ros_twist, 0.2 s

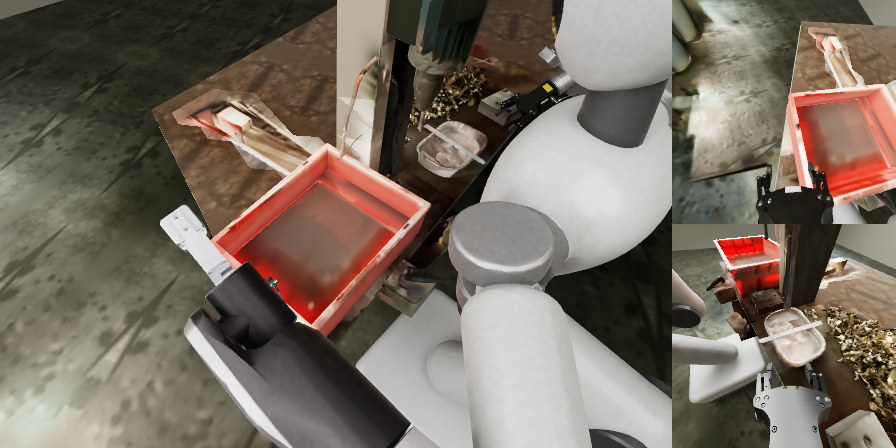R 255 -426 120, 36 74 -57, 91 -42 4, 61. L 277 438 195, 48 -13 -87, -1 -99 14, 68. Camera -19 520 788, 42 -42 -81, -70 -71 0

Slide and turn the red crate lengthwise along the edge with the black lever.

right_twist: {linear: {x: 0.000, y: 0.000, z: 0.000}, angular: {x: 0.00, y: 0.00, z: 0.00}}
right_gripper: {position: 0.062}
left_twist: {linear: {x: 0.000, y: 0.006, z: 0.004}, angular: {x: -0.01, y: -0.01, z: 0.01}}
left_gripper: {position: 0.069}
